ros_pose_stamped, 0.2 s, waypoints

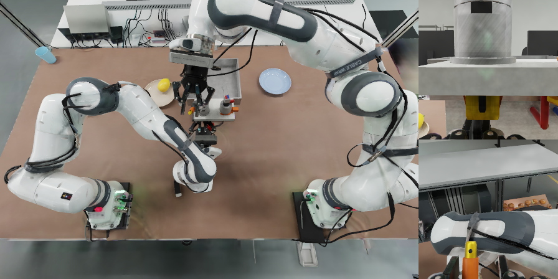R 237 89 420, -82 18 -55, 21 98 0, 42. L 347 55 187, 100 2 2, 2 -100 0, 9. Camera -54 20 937, 35 1 -94, -1 -100 -1
right_pose: {position: {x: 0.2369, y: 0.0887, z: 0.4200}, orientation: {x: -0.093, y: -0.875, z: -0.052, w: 0.473}}
right_gripper: {position: 0.0420}
left_pose: {position: {x: 0.3471, y: 0.0551, z: 0.1873}, orientation: {x: -0.701, y: -0.005, z: -0.713, w: 0.006}}
left_gripper: {position: 0.0086}

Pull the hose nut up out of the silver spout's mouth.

right_pose: {position: {x: 0.2370, y: 0.0800, z: 0.4179}, orientation: {x: -0.115, y: -0.880, z: -0.135, w: 0.441}}
right_gripper: {position: 0.0424}
left_pose: {position: {x: 0.3469, y: 0.0550, z: 0.1873}, orientation: {x: -0.701, y: -0.005, z: -0.713, w: 0.006}}
left_gripper: {position: 0.0002}
